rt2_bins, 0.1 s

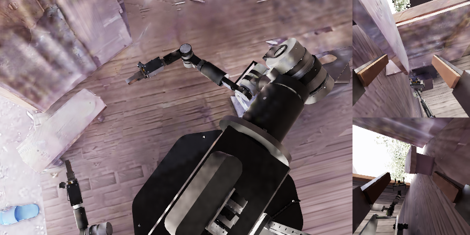R 538 -237 150, 41 91 -8, 20 -18 -96, 71. L 505 199 180, 79 -60 10, -25 -16 96, 74. Camera 90 16 1359, 14 -20 -97, -80 -59 0

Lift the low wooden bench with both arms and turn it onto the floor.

0 141 145 124 136 131 124 3 133 131 117 118 133 138 0
